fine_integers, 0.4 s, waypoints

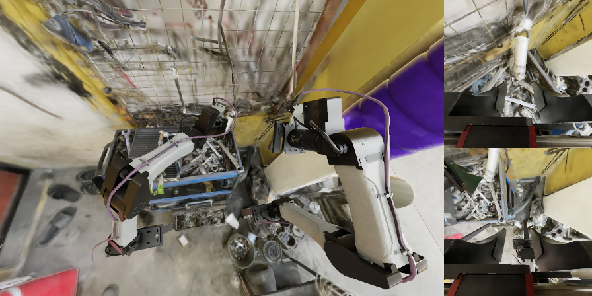R 228 -288 285, 55 1 -83, -10 -99 -8, 59. L 424 -102 125, 61 -52 -60, -58 -81 11, 61. Camera 50 -6 731, 40 -15 -90, -17 -98 8
22778,-28824,28508,-29584,1791,-8937,5894,42434,-10200,12474,24188,-7101,11574,6099

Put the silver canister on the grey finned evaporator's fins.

23196,-31078,28450,-30226,759,-8420,5962,44877,-12471,12120,24070,-7590,13176,6114
